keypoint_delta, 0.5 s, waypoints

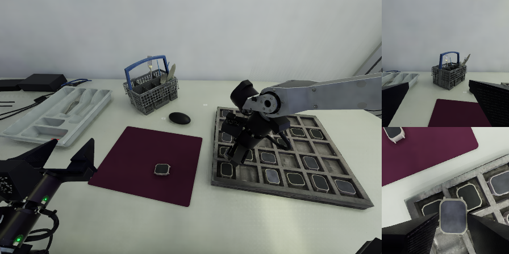R 133 401 259, -18 98 11, 54 0 84, 39. L -287 279 211, 0 4 100, 100 -2 0, 88. Camera 481, 0 73 69, 100 1 0

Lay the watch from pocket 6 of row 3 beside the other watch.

R353517493519501481467500476
